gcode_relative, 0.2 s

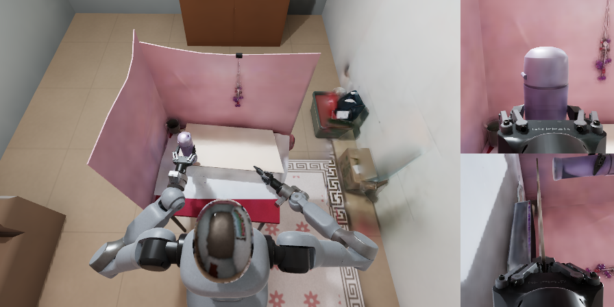R 472 -142 80, 68 74 -4, 7 -1 100, 5. L 504 206 267, 99 -8 -15, -8 -100 0, 69. Camera -84 -18 1294, 47 1 -88, 2 -100 0

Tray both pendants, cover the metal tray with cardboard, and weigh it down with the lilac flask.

T1 G91 G1 X-0.3 Y-0.4 Z-12.0 A0.0 B0.0 C0.0 S17.6
T2 G91 G1 X0.0 Y0.0 Z0.0 A0.0 B0.0 C0.0 S27.5
